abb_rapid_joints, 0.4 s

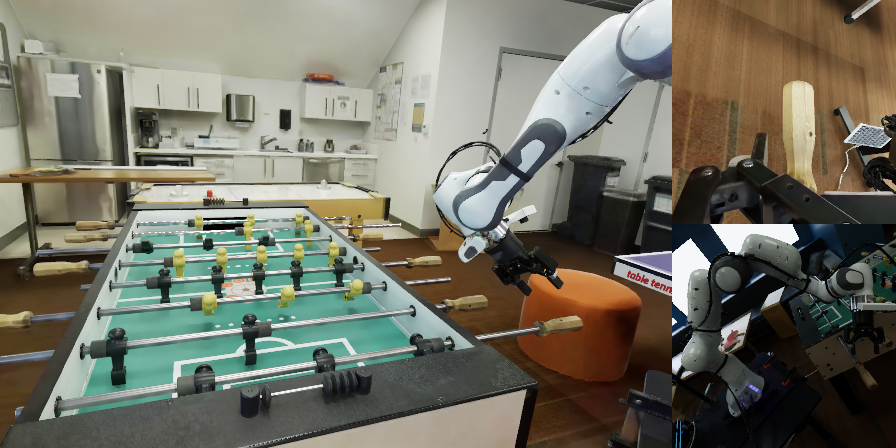R joints -30 46 1 -94 -40 101 -78, 400 -386 152, -69 -32 -65, -72 43 55, 88. Camera 257 596 500, 60 -76 -25, -78 -63 6
MoveAbsJ [-29.6,46.3,1.5,-94.3,-39.6,101.1,-77.7], vmax, fine, tool0;
g_MoveTo 87.6;

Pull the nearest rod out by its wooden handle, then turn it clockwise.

MoveAbsJ [-29.6,48.0,1.4,-91.9,-38.3,99.3,-79.7], vmax, fine, tool0;
